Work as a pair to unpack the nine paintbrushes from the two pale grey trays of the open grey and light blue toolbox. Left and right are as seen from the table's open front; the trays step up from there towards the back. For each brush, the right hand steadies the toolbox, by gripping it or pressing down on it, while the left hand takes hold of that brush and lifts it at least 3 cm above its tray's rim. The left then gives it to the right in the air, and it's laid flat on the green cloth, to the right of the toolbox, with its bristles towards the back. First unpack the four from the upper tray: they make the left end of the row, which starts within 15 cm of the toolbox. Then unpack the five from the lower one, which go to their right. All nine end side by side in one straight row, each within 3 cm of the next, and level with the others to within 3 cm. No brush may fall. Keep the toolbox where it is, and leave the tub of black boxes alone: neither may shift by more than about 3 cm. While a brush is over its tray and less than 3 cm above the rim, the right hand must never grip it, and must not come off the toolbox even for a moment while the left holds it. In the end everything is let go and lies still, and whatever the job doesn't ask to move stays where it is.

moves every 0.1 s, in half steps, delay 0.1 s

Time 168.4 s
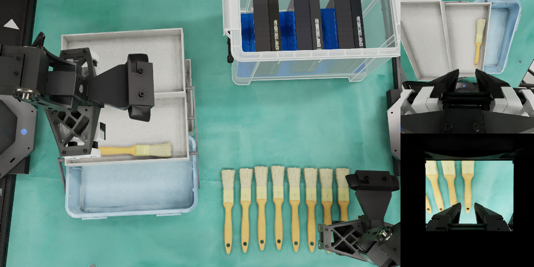C579 R569699236501600501600499497026 L456649286508600500507499400033

R482444497497484503500 L502530490494504505492
R473432497494472508500 L501536486490506506500
R460432500494464511513 L500542484485506508500
R450432504495460512513 L501546486483504507500
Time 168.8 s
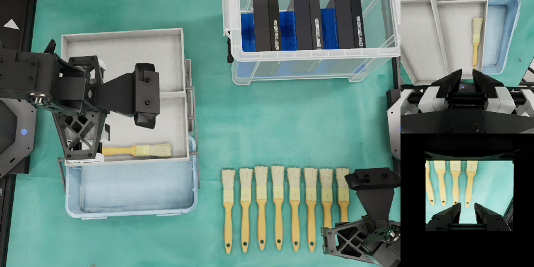C579 R568689236499600500599501512031 L456655283504600495503495400022

R437434505496460514508 L501550486480502507500
R429434507496462517500 L501550486477502507500
R445452504498474513500 L499536490484500506500
R439456506498476513500 L499532493488498505500
